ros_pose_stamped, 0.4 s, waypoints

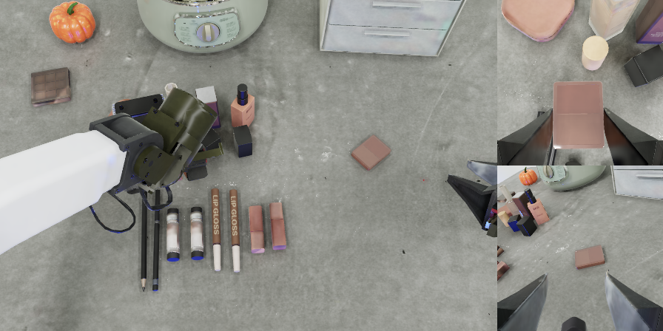R 322 -307 117, 66 65 -38, 58 -76 -29, 47. L 372 111 59, 45 11 -88, 24 -97 0, 41. Camera 21 -10 703, 48 0 -88, -1 -100 0
right_pose: {position: {x: 0.3219, y: -0.3073, z: 0.1173}, orientation: {x: -0.808, y: -0.187, z: -0.476, w: 0.292}}
right_gripper: {position: 0.0471}
left_pose: {position: {x: 0.3719, y: 0.1114, z: 0.0586}, orientation: {x: -0.964, y: -0.115, z: -0.239, w: 0.030}}
left_gripper: {position: 0.0409}

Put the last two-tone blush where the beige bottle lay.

right_pose: {position: {x: 0.3221, y: -0.3075, z: 0.1174}, orientation: {x: -0.808, y: -0.188, z: -0.476, w: 0.291}}
right_gripper: {position: 0.0483}
left_pose: {position: {x: 0.3022, y: -0.0327, z: 0.0602}, orientation: {x: -0.969, y: 0.036, z: -0.243, w: -0.003}}
left_gripper: {position: 0.0000}
